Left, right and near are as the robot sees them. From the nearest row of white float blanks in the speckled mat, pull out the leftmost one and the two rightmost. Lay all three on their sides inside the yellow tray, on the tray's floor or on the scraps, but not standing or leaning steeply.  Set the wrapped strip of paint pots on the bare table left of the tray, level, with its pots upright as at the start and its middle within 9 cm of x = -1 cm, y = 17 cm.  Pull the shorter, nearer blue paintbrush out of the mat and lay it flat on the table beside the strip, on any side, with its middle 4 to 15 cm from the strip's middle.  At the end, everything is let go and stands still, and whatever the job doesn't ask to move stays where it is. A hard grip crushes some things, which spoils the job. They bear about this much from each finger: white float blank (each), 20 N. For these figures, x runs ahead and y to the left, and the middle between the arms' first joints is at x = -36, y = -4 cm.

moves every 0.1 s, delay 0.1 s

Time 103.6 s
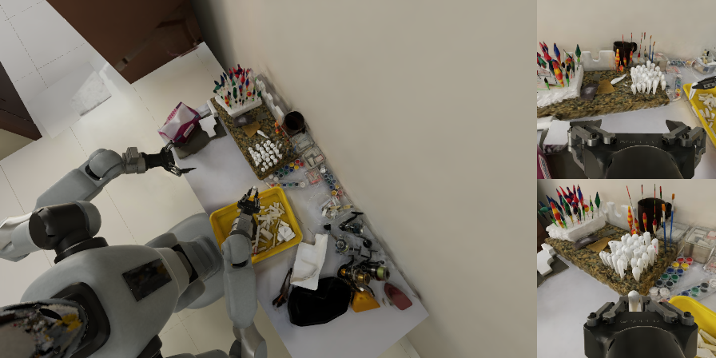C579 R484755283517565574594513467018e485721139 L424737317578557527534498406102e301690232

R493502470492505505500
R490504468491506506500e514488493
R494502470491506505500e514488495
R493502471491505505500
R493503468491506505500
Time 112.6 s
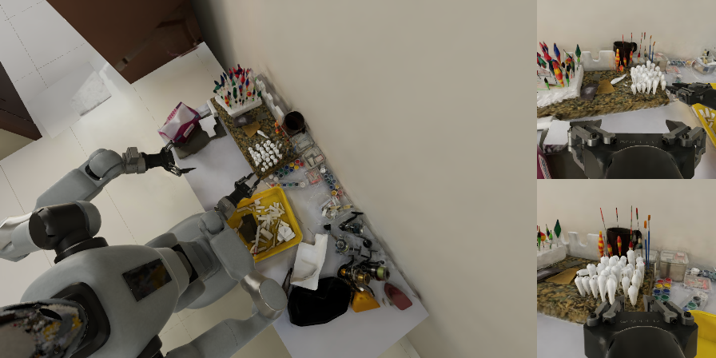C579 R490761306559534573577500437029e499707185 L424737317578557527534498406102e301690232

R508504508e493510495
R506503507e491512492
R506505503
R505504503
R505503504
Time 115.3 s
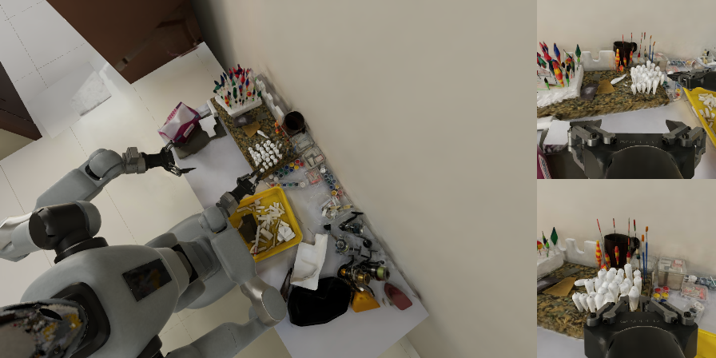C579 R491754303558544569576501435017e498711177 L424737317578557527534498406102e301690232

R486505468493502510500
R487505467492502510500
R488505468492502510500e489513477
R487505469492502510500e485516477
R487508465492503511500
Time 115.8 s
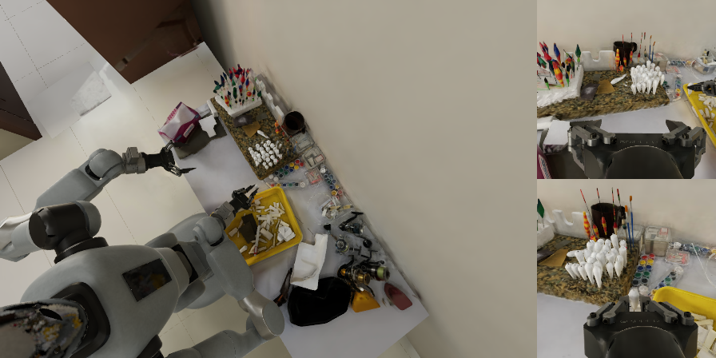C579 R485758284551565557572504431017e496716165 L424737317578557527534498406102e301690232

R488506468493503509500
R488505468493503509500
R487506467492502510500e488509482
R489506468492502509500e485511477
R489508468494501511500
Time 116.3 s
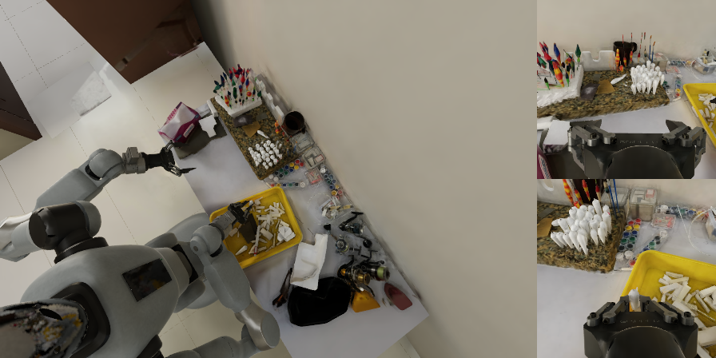C579 R479762268540580545569506428017e499712161 L424737317578557527534498406102e301690232

R492504480495502506500e580418539
R494501479493503504500e590406549
R504501471491502502500e566421535
R505503466491501503500
R490507466491502508500
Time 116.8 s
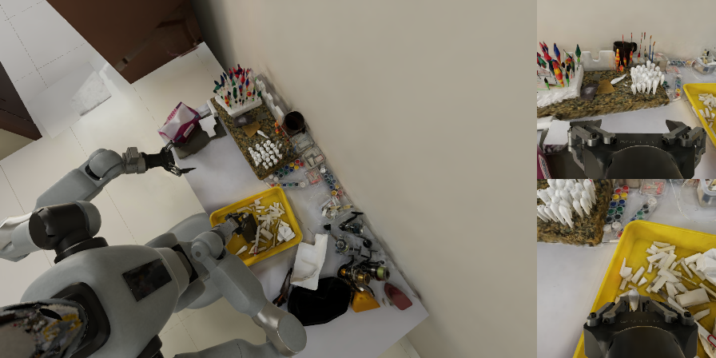C579 R475764256532588534566505425017e513695165 L424737317578557527534498406102e301690232

R488507468492502509500e509485490
R491506469492502509500
R490508467491502510500
R490507472493502509500
R491512477493503509500e508483495
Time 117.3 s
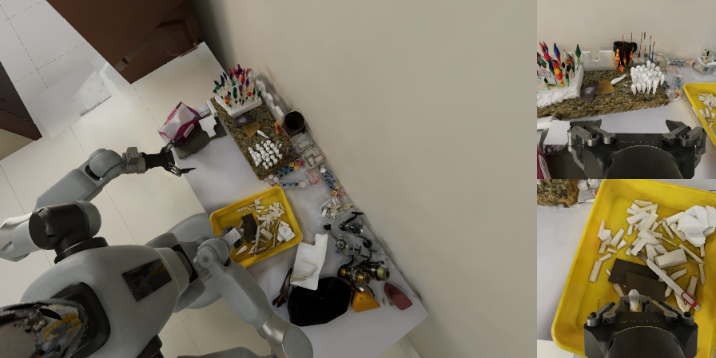C579 R470768240517597518562504422017e517689159 L424737317578557527534498406102e301690232

R492517480492503510500e510480501
R500516484492502507500
R501510491495501504500
R500510495497501503500e506488506
R499512496496502504500e507485509
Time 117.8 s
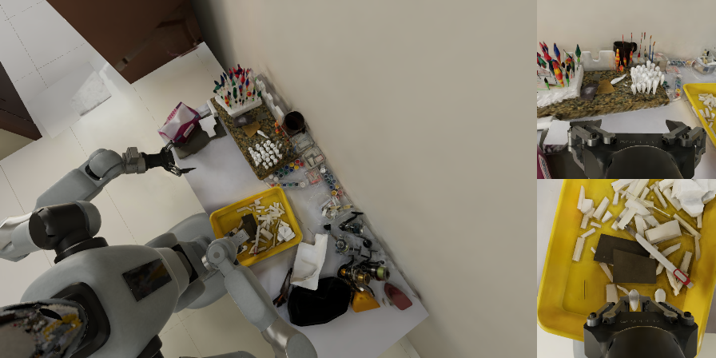C579 R466775232504600506559503419017e519684158 L424737317578557527534498406102e301690232

R503512496496501503500
R502511498497501503500
R500509497497501503500e503492505
R499508497498501503500e504490507
R502506498498501501500
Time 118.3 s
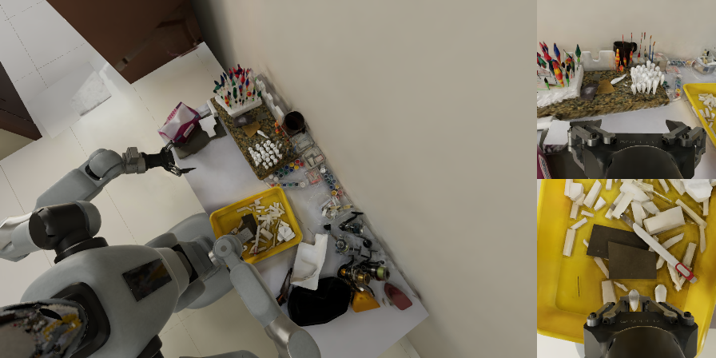C579 R466779231499600502558502418017e521681161 L424737317578557527534498406102e301690232

R501507497498501501500
R500507498498500502500
R499506498
R500504499499501501514
R500502500500501501513e501497503
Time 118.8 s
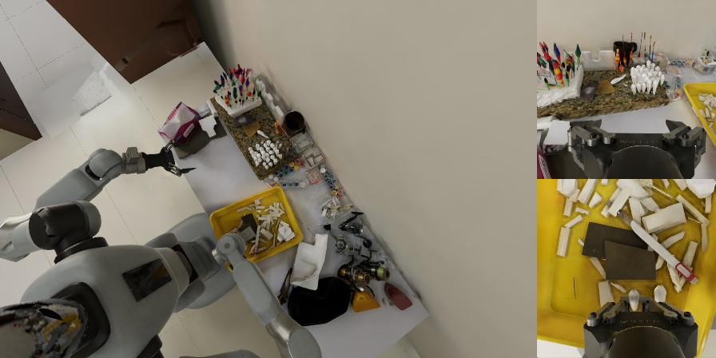C579 R466781230497600499557501418019e521680162 L424737317578557527534498406102e301690232

R499501500500500500510e501496503
hold
hold
hold
hold
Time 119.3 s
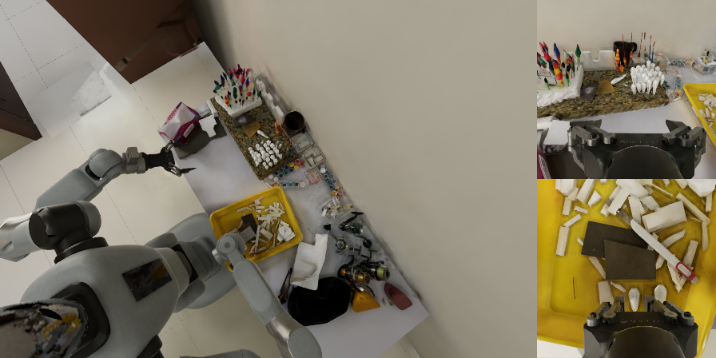C579 R466780230497600499557500418029e522677162 L425738317578557526533498405100e301691238

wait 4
R501485500501499499500 L511505505500505499487
R502470500502497498500 L521510511500511497487
R502464500503496498500 L523512514500512496490
R509467496504495497500 L522515515499511497484e503504554
R516469492504495496500 L524515515499512497486e506503558
R518472492504495496500 L521515515500511498490
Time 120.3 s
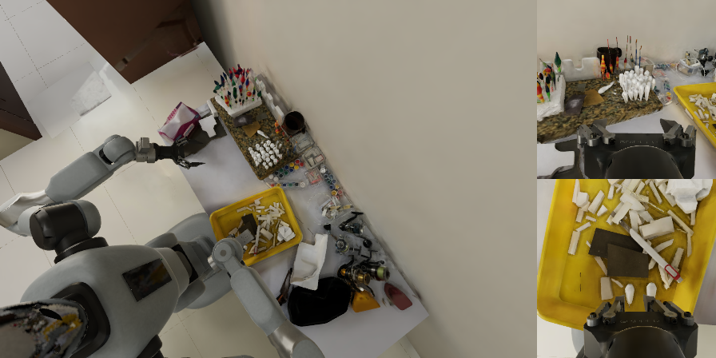C579 R470766228502600504563502422029e524670157 L436742322585552509513497401079e303695256

R522478490504495497500 L521515515499511498485
R528483486503495497500e501472467 L524514514499512497487
R529486485503496496500e499473467 L522514516500511497490
R530487485503496496500 L521516515499511497484
R530488483503496497500 L523515516499512497486
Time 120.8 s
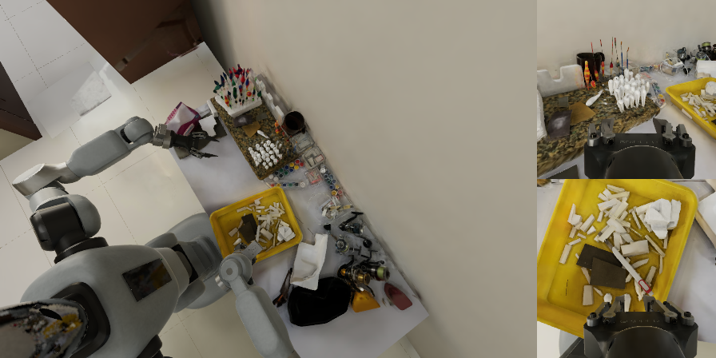C579 R485757222508599511571502429029e523658139 L450749329588546488489496401056e313698282

R530489484503497496500 L522515517500511498491
R529490484503496496500 L521515516500510498485
R529489484504495497500 L522515515499511497487
R530489484503497497500 L521515515499511497491
R530489484503497497500 L520515514500511498489
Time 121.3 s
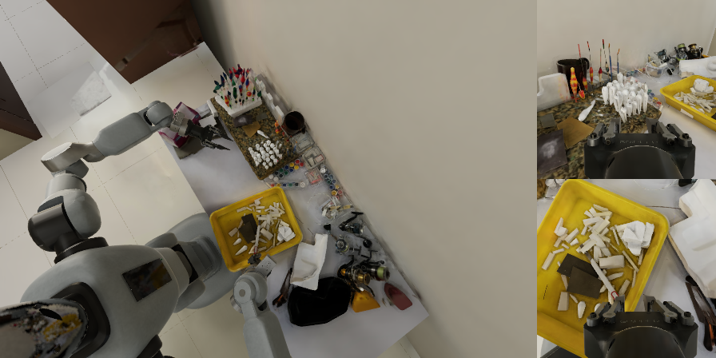C579 R500752215512598518576502435029e517652119 L461754335586541469467497406038e330703299

R529489485503496497500 L520515510500511498490
R528490485503497497500 L519513509500510497493
R518494490502499498500 L512510506499506499500
R515495492501499498500 L508508504499504500500
R515495493502498498500 L508507499500505499500
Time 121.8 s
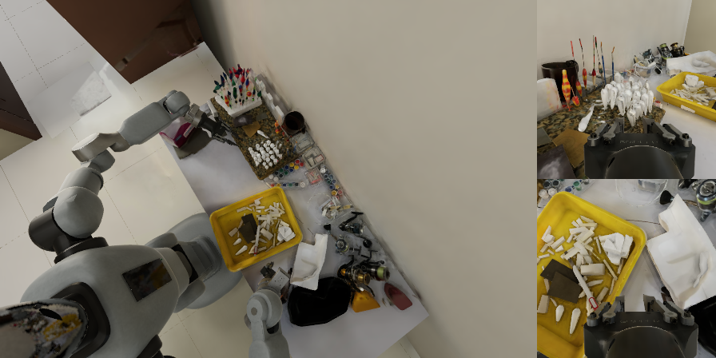C579 R509748210515596522580501440029e509650107 L468758337582538458455498411030e345706307

R516495493 L508507497500505498500
R513496494501499499500e493491491 L506506498500504499500e514496510
R512495496e495490494 L505505500500503499500e511493511
R510497494 L504504501500503500500
R508498496501500499500 L503503500
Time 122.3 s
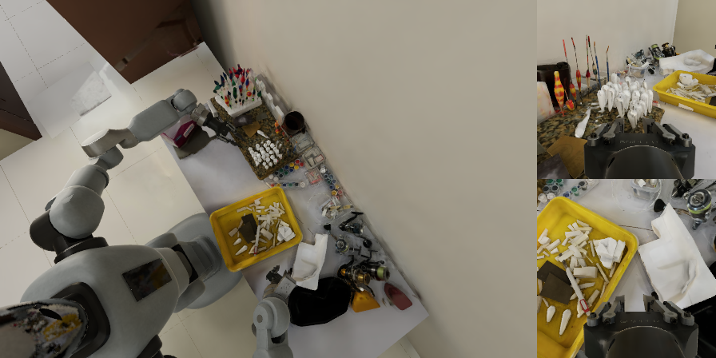C579 R515746207516596524581501442029e506648103 L471761336580536452448499414030e352706310

R506498497 L503502499500502499500
R505499496500499499500 L503503498
R506498497 L503504499500502500500e507494508
R506499497 L502503499500502500500e506492509
R504499498 L501502501
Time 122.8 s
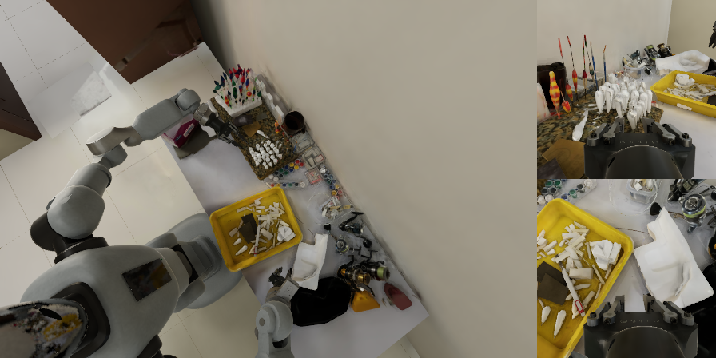C579 R517745206517595525582501443029e504646101 L473762335578536449445500416030e355705312

R502500498
hold
hold
hold
L505501498
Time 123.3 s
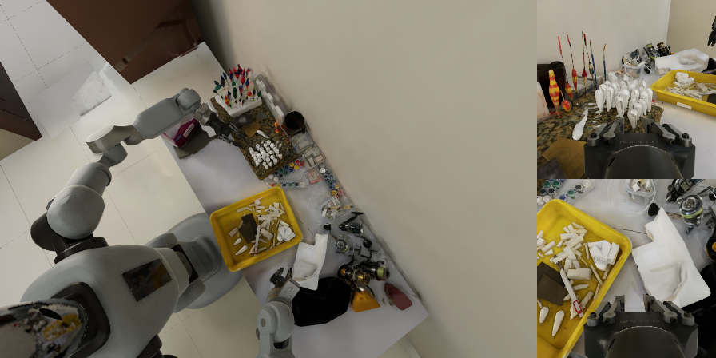C579 R518745206517595525582501443029e504646101 L473762335578536449445500416030e356705313

L508503495
L509504493
L507504493
L506503495
L506503495e502495505
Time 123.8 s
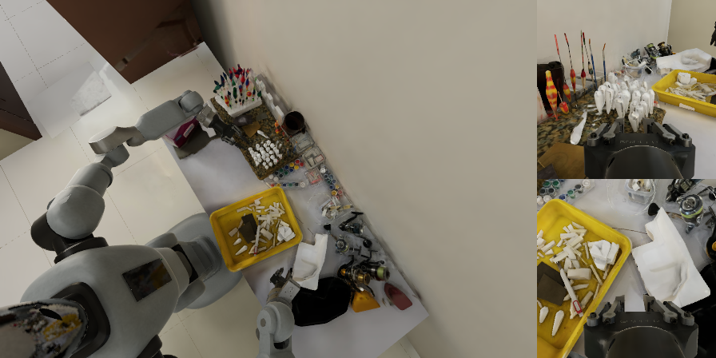C579 R518745206517595525582501443029e504646101 L477763333578536449446500416030e357705313

L506503496e502494506
L503503497
L504502497
L503501498500500500495
L501501498500500500495
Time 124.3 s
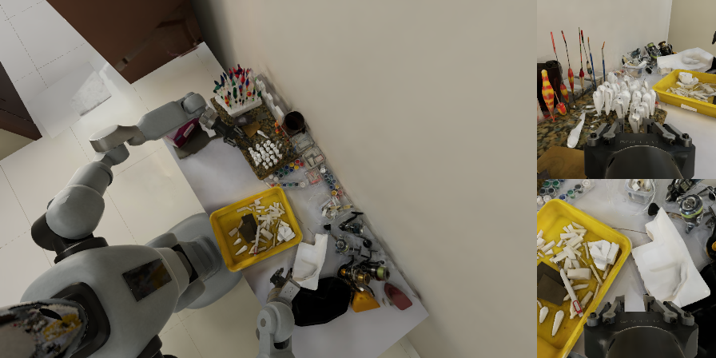C579 R518745206517595525582501443029e504646101 L479764332578535449446500416029e358704314

L500501499500500500491
L500501499500501500491
L500501499500501500491
L500501499500500500491
L500501500500500500491
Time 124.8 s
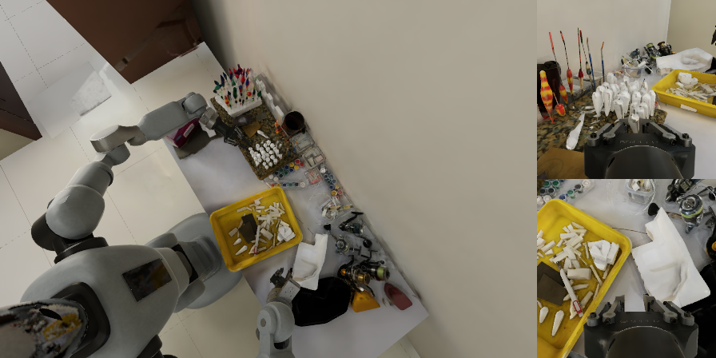C579 R518745206517595525582501443029e504646101 L479764332578535449445500416017e358705314

L500500500500500500492
L500500500500500500495
L500501500500500500495
L500500500500500500506
hold
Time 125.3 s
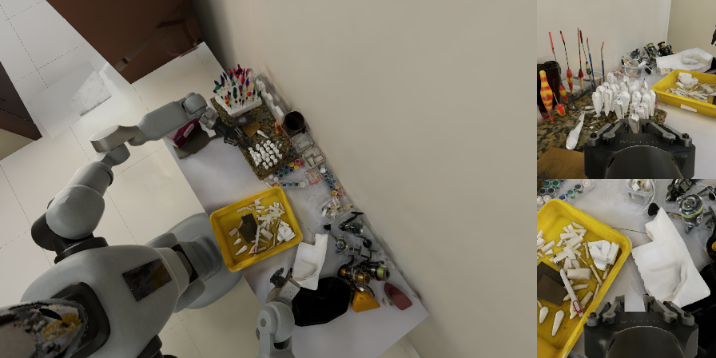C579 R518745206517595525582501443029e504646101 L479764332578535449445500416017e356704314

hold
hold
L499479496500499502500
L498458492501499503500
L495466477503498506500
L494490465503496510500
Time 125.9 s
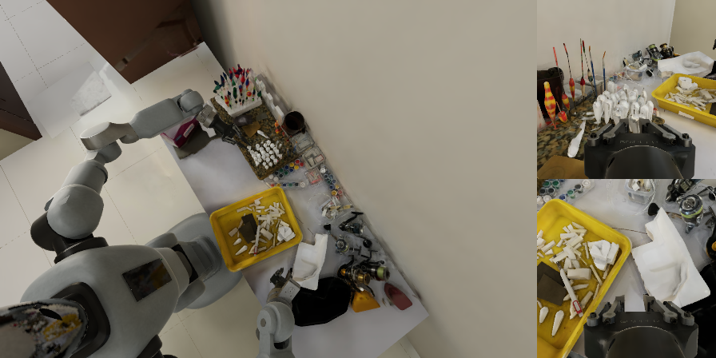C579 R518745206517595525582501443029e504646101 L478755329578543454451497413017e348698315

L492502460502498510500
L494499464503498509500
L493501464503496511500
L493502465502497510500
L494501464502497509500
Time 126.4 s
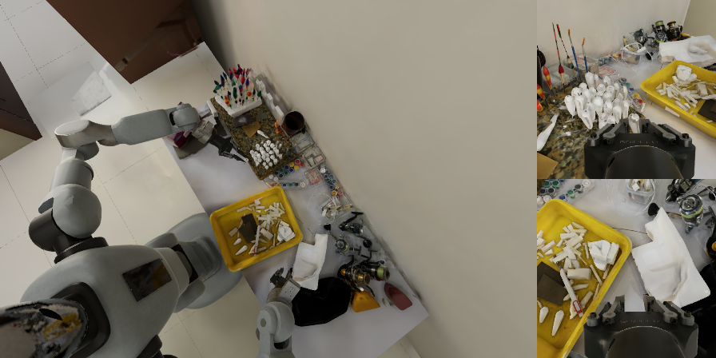C579 R518745206517595525582501443029e504646101 L474758313571560463459492409017e337691314

L493503464503496511500
L493502465502497510500
L493501465502497509500
L491504464503496511500
L493502464502497510500
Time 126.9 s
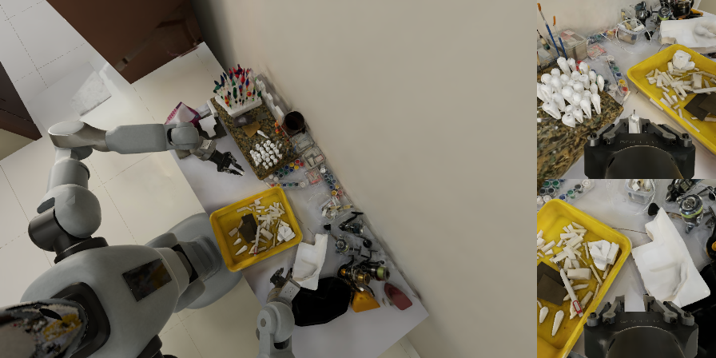C579 R518745206517595525582501443029e504646101 L470762300561574472469490406017e337687316

L494502464502497510500e518463530
L492504466503496512500
L488507469503496511500e535449536
L486508467504496513500e543458530
L486508465504495514500e553467525
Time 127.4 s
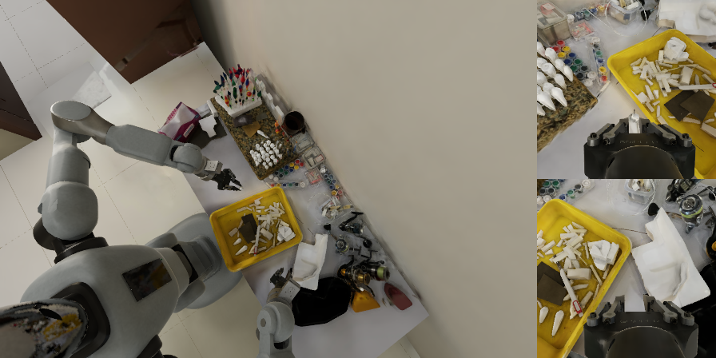C579 R518745206517595525582501443029e504646101 L467764283547586480481488403017e352674328

L489506467504496512500e549479518
L489506467504497512500
L490506466503496512500
L492504469502497510500
L493507470503496511500
